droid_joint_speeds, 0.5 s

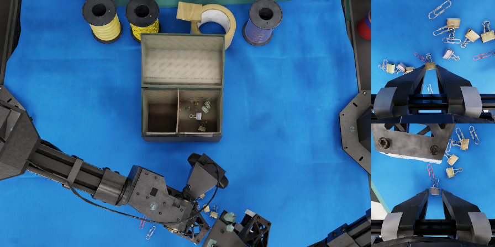R joints 43 26 12 -33 51 95, -235 -86 25, 25 37 -90, 86 -52 2, 16. L joints -21 36 -10 -1 67 -72, -180 24 23, 0 6 -100, -63 -78 -5, 16. Camera -159 11 781, 23 -2 -97, 1 -100 2

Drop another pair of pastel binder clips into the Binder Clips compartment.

[0.00, 0.00, 0.00, -0.01, 0.00, 0.01, 0.96, 0.00, 0.00, -0.01, -0.01, 0.01, 0.01, 1.00]
